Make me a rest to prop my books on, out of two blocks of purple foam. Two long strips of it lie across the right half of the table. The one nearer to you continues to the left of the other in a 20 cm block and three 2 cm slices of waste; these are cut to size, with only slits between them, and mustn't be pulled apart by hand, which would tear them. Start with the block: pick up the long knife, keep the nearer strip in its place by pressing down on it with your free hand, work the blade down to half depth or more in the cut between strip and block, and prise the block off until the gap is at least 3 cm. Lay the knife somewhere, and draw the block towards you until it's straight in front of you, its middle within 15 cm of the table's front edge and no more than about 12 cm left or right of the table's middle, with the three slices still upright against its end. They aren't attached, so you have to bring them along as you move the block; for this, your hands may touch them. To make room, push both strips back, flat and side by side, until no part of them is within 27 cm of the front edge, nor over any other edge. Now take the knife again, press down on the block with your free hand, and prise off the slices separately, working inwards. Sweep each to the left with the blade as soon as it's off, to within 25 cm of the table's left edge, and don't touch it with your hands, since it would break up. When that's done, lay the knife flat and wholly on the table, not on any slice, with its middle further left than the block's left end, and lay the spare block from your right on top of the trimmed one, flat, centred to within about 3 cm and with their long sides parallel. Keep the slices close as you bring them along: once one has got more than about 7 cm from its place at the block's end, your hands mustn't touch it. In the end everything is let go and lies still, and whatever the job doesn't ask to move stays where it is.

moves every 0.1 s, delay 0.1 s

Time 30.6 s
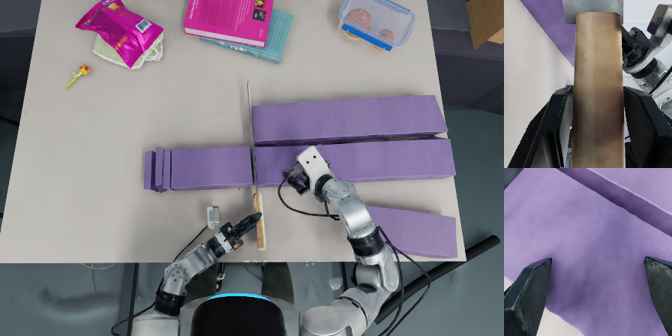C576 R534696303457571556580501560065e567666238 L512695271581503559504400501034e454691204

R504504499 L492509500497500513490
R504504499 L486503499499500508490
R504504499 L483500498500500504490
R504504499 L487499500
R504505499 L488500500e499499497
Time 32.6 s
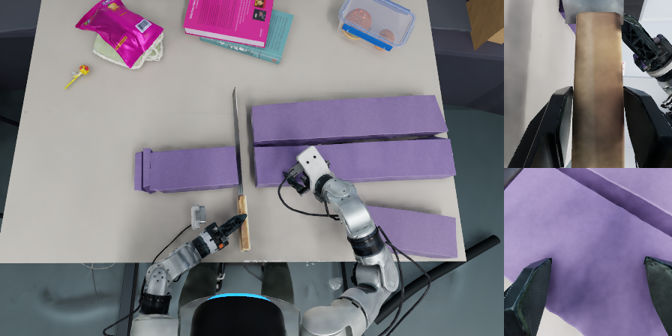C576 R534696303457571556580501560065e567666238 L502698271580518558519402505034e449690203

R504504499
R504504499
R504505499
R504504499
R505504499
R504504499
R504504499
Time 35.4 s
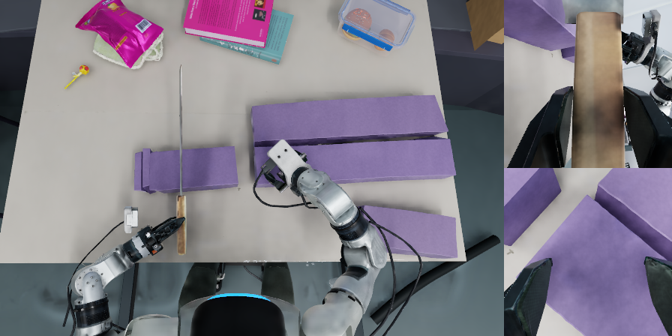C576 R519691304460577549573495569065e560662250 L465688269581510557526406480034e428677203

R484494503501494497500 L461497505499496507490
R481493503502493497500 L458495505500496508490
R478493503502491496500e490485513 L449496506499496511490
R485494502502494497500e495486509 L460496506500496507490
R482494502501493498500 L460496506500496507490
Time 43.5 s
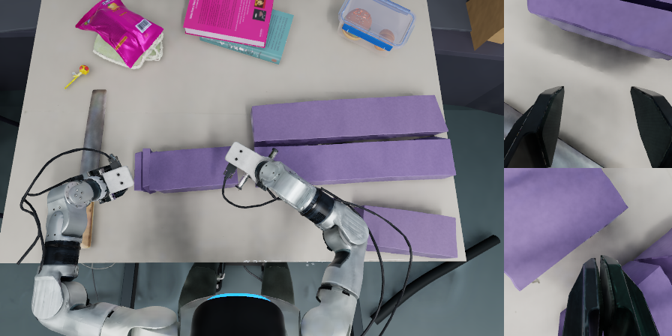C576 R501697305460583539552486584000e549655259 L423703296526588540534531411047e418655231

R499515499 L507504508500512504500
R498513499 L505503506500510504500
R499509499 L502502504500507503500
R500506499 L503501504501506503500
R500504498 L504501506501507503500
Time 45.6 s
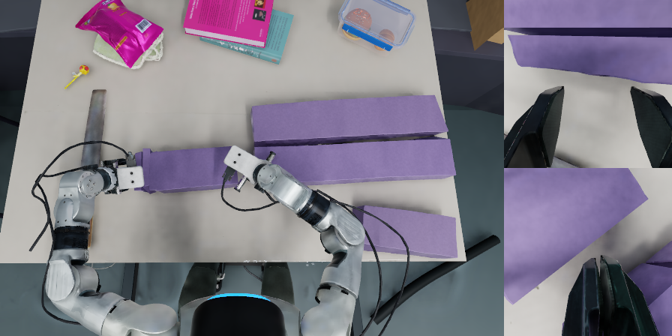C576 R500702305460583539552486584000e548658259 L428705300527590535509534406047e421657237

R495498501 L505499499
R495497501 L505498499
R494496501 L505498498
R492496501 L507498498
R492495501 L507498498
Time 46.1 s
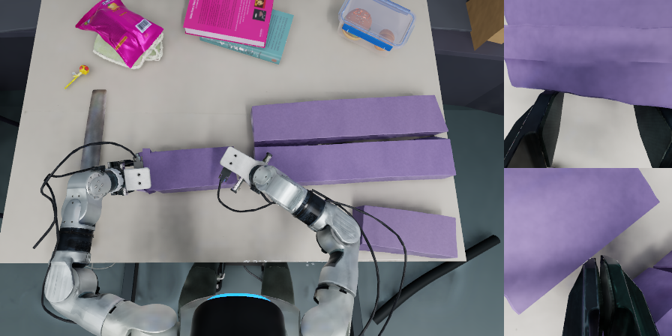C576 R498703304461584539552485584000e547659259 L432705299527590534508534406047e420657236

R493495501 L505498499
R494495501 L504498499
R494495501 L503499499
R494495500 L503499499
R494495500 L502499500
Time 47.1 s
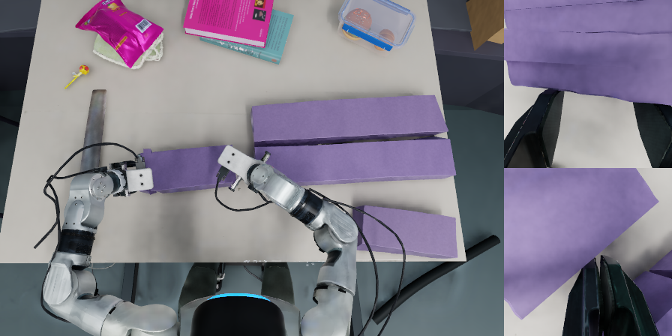C576 R498702305462583540553484583000e546658259 L432705299526590535510534406047e420657235

R498499499
R498499499
R498500499
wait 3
R502500488 L503501490
R505500476 L505501479
R505501465 L508499471500502499500
R507501464 L510498471
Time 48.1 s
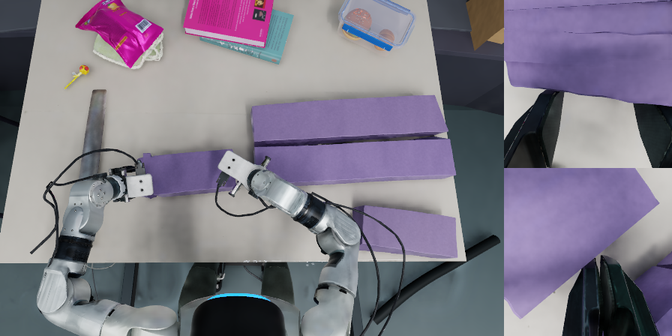C576 R498702300461583540553484584000e548661258 L433705294526590536509534407047e418655231

R507500465 L510497472501503499500
R507499465 L510497473
R509499466 L510497473
R508500466e510510488 L509496474501502499500
R506501477e511500494 L507496484
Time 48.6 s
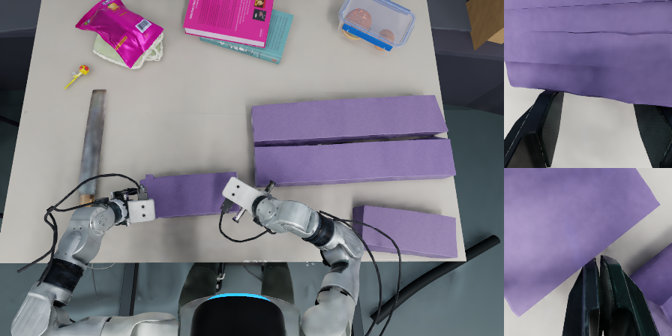C576 R500701286460582541553484584000e552668252 L435706281527590535508534406047e415646221

R505503477 L508495488501503499500
R505505477 L506496489
R505504476 L505496487
R505504482e511494497 L505493496504502500500
R508505488e515489498 L498492502504503502500
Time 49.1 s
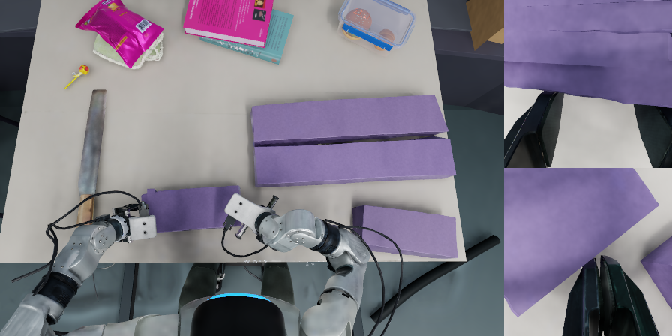C576 R501700278460582542553483583000e555669249 L437706272528590533508532406047e415638217

R509506492 L493495503502503502500
R509506494 L489499500
R511505497 L486502499
R514506499 L484503499
R515505501500502497500e513491495 L483504499499499503500
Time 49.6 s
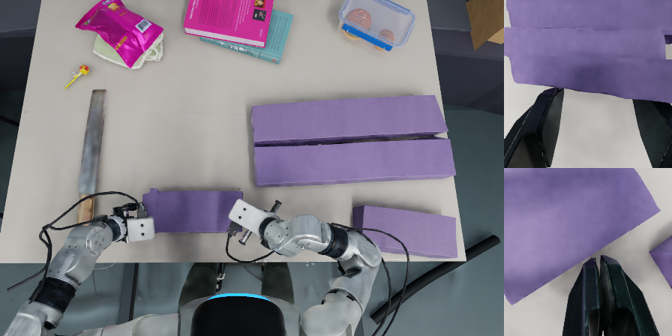C576 R503700275457582539551486585000e560665248 L437703273532588535504535407047e415640215

R515506501500502497500e512490496 L483504498499498503500
R512507500500501496500 L486504498499498503500
R507507499499501497500 L488504498499498503500
R508507500499501497500 L490504498498498504500
R508506500499501497500 L490504498498498504500
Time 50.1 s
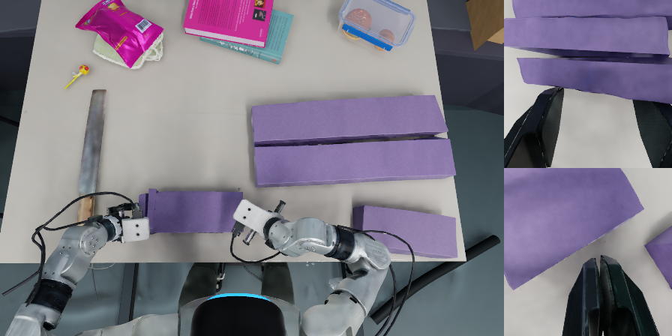C576 R505700275457581539551486585000e562663247 L435703273532588536504536407047e415641214

R509506501500502496500 L490504498498498504500
R509506501500502496500 L491504498498498503500
R508506500499502497500 L493503499499499503500
R505505499 L495502499
R503503500 L497502499
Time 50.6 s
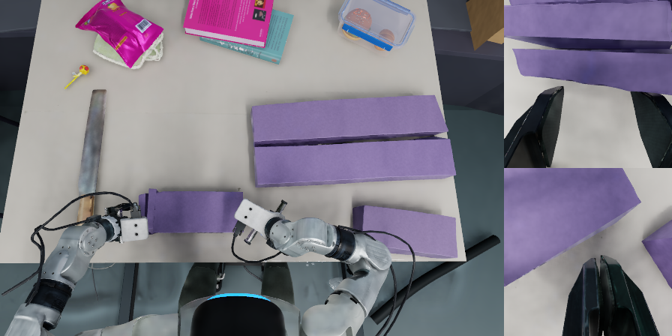C576 R506701275459582540552485584000e563663247 L433704273529589535505535406047e415641214

hold
hold
hold
hold
R511499499500505501540 L496496499501495497515
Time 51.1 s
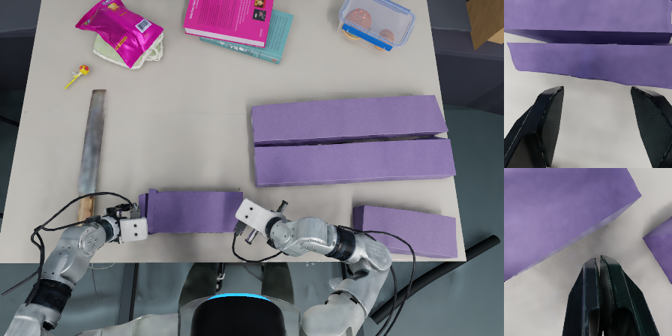C576 R507701275460583540552485584000e564663245 L432704272528589535505535406047e415641213

R522498499500510502540 L491491499502491494515
R532495499501516504540 L485486499503486492508
R534491500502518505540 L482482501504485491500
R525491501503514505540 L486485501503488492500
R523491503503515505525 L487490502504486492500
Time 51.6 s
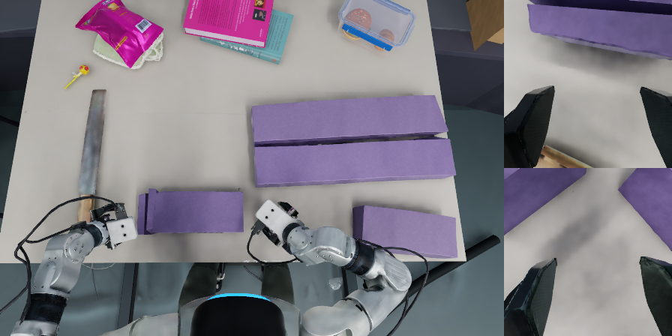C576 R520702273468583545567487573066e571661236 L427701271530586541522536409061e415644207

R525492503503518506509 L486495501504484490500
R530494504502523506500 L484499500504481488500
R526493505503523507500 L483500501504480488500
R524493507503523507500 L484501502504480488500
R526494506503523505500 L485501502504480487500
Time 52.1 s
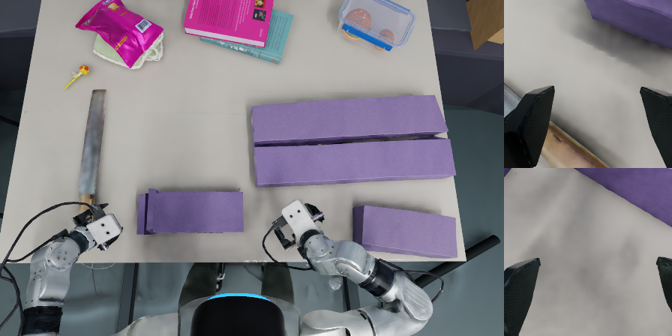C576 R532702272477581554586491549083e577657225 L421700272530579553549535420061e416648202

R526494506503524505500 L484501501504480487500
R527495505502524505500 L484502500504480487500
R527495505502524506500 L484502500504480488500
R529496506502524505500 L484502500504480488500
R528497518502518503500 L485502500504482488500
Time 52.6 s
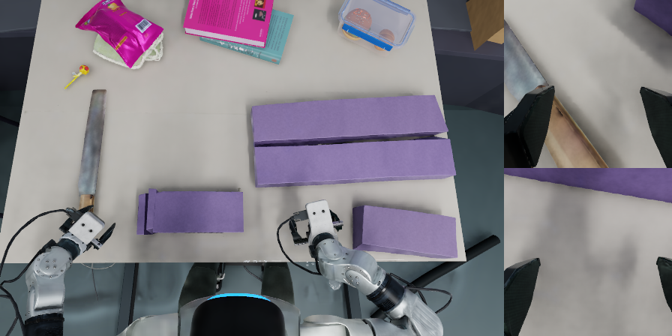C576 R544701272493579560599498513083e579655217 L413701272524570567577528443061e418654199

R526498530502511502500e498507508 L486502500504483489500
R520500529501506501500e497508511 L489501500503487491500
R516503525499503501500 L490502499502487491500
R514502524 L490501500502487492500
R512504522 L490501500503487492500
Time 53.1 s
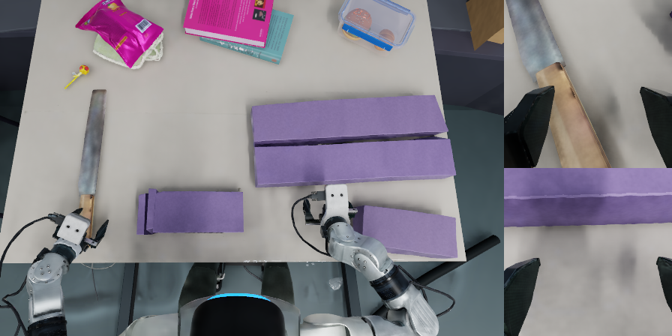C576 R552701283498578562600501503083e578657219 L409702272519565574590520460061e419657197

R509504513 L493499500502492495500
R506502506 L491499500503489493500
R503500502 L488499500503486491500
R501499502e498507499 L490499501503488492500
R501498502e498507499 L491499500503489493500
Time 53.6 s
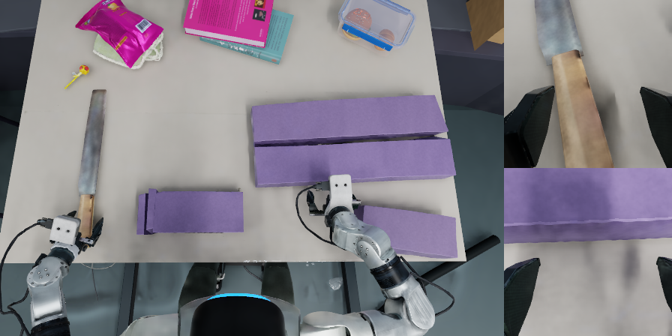C576 R554702287497579561600501503083e577657223 L405703272512561579597511477061e420660196

R502497502 L491499500503490494500
R504497501 L491499500503489493500
L492499500503491494500
L492499500502491494500
L492499500502491494500
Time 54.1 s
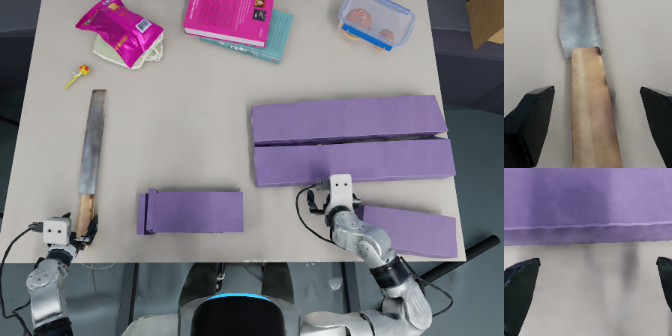C576 R554702287498579562600501503083e577659223 L401704273505558582600503491061e421662196

L494499500502492495500
L497499499502495497500
Re498506499 L499498500
Re498506499 L500497501
L501497501
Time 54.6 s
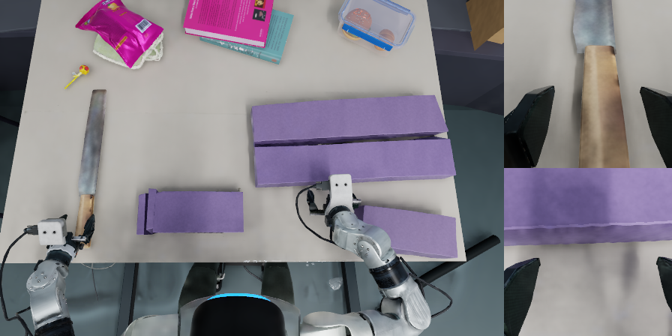C576 R554702287497579562600501503083e577659222 L399704272501556583600499500061e422663196

L501497500
L501498500
hold
hold
hold
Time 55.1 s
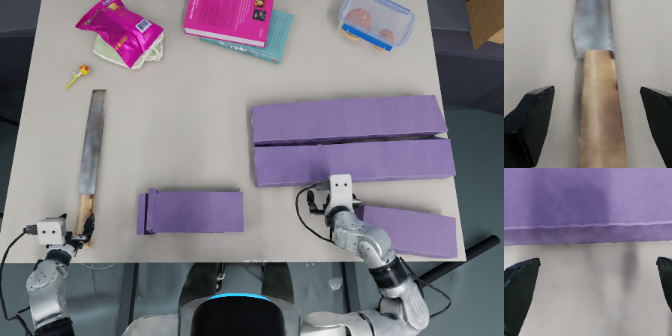C576 R554702287498579562600501503083e577660222 L399703273501555583600498500061e422663196

R509500505500501500500
R519500509500502500500
R532500509
R539498507
R543498505
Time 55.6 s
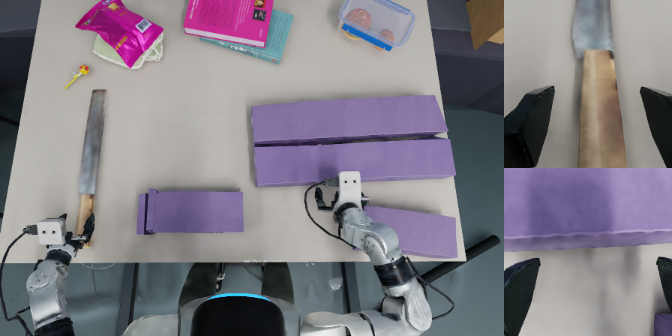C576 R561702289499579561600501501083e577659222 L399703273501555583600498500061e422663196

R529498504
R517497512
R508497519
R505500529 L500504506
R501504534 L501508512
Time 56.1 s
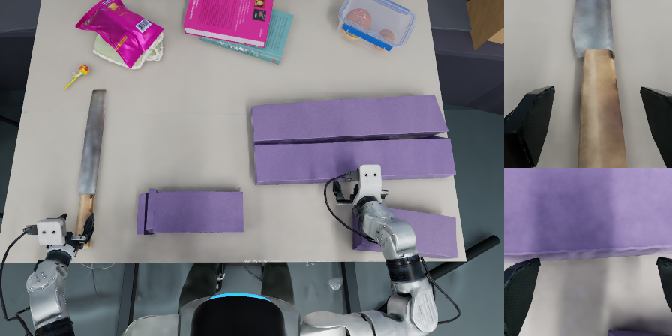C576 R571701294498578563600501501083e577656224 L399703273501555583600498500061e422664196

R502505523 L501509509
R503506519 L500510508
R502504520 L499509509
R499501525 L500509511
R500502515 L499506506
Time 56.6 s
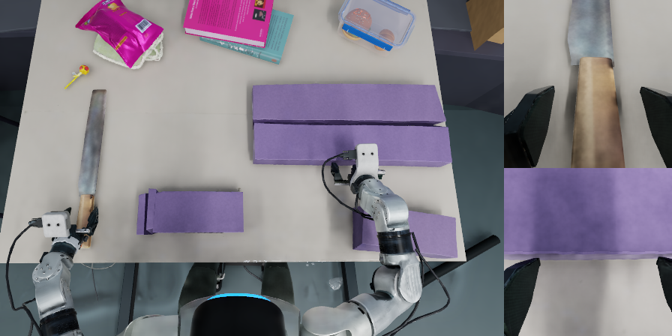C576 R570702307498579562600502501083e573658236 L400707278502555584600496500061e422666200

R501502512 L499505505
R500500512 L499504505
R498498514 L500503506
R499498513 L500503505
R499497512 L499502505
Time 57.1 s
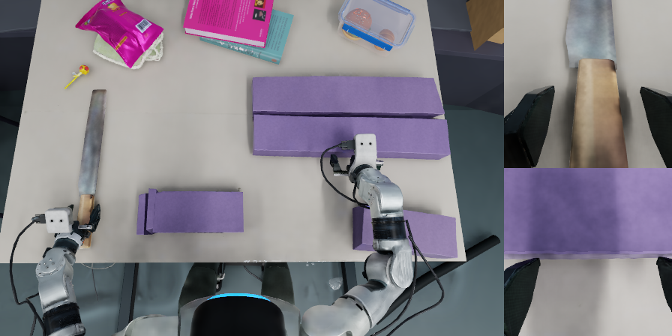C576 R571703311499580560600501500083e569657242 L400709279502555583600496500061e422668202

R499497512 L499502504
R498496512 L499502504
R497496512 L500502505
R498496509 L500501504
R498496507 L500501503
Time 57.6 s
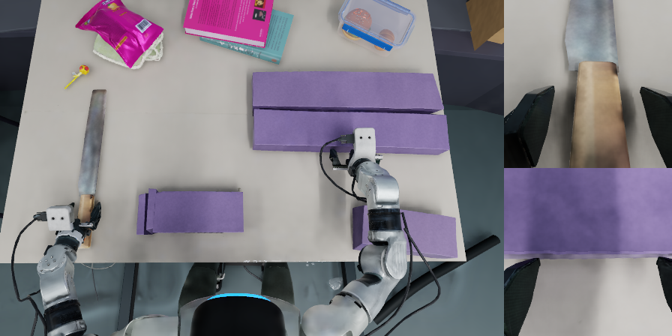C576 R571703315499580560600501499083e567657245 L400709281502555583600496501061e422668203

R498495505
R498494505
R497494505
R497494505 L499499502
R498495504
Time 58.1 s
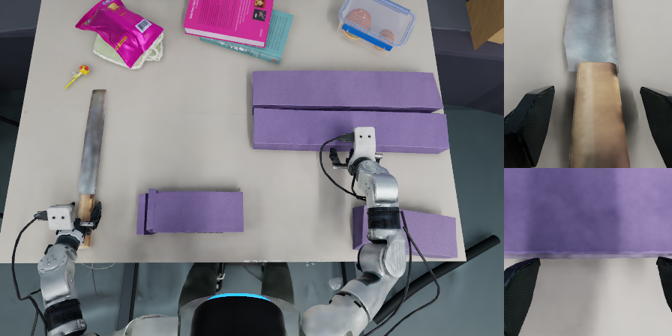C576 R571703315499580560600501500083e567656246 L400710281501555583600497500061e422668204

R498497503
R499498501
hold
hold
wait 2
R501497490501500500460 L500500500500501500460
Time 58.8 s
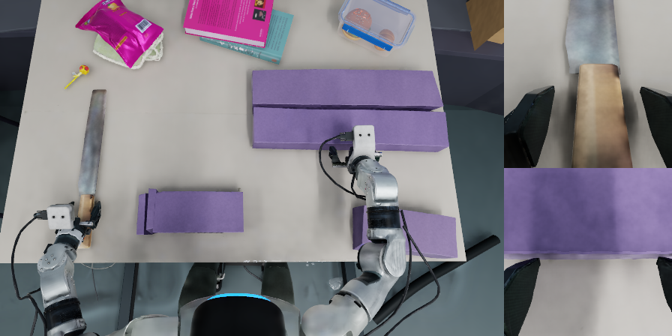C576 R570702316499579561600501501083e568656245 L400709281501556583600498500061e421668204

R501494480500500500460 L500500500500500500460
R487487478501495501460 L501500500500500500460
R472483481501489502460 L501500500500500500469
R464480484503485503462 L501500500500500500469
R464480483502484503478 L500501499500500499469
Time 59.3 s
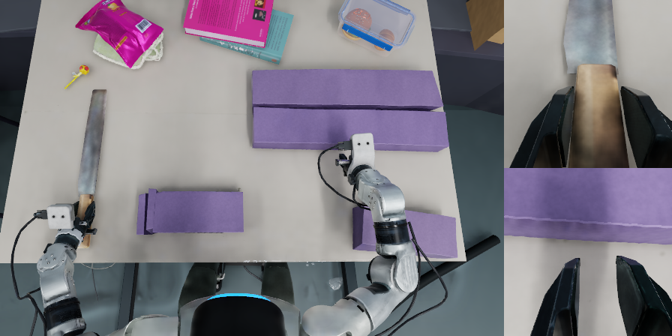C576 R565696309493577563599500511004e572655239 L400709281501556583600498499032e421668204

R465480483502485503500 L500500499
R465482482502485503500
R465483481502484503500 L500501499
R465484482502485503500
R464490482501485503500 L500496498502500498490
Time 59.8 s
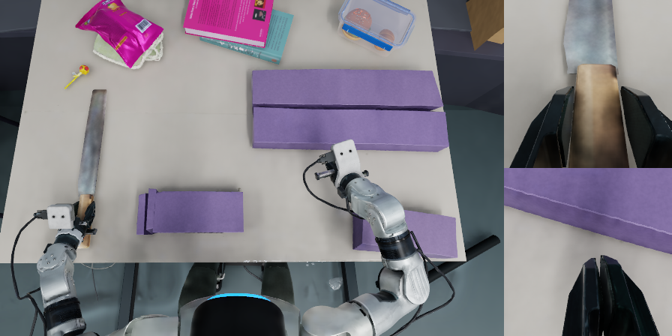C576 R551688304477574564595502532000e575653235 L400709281501556583600498499032e421668204

R462496480501485503500 L500491497505499495490
R462500480501485502500 L500486497508499493490
R474501486501490502500 L500486500507499495490
R474502487501490502500 L500481501509500494490
R471503485501489502500 L501477500511499492490
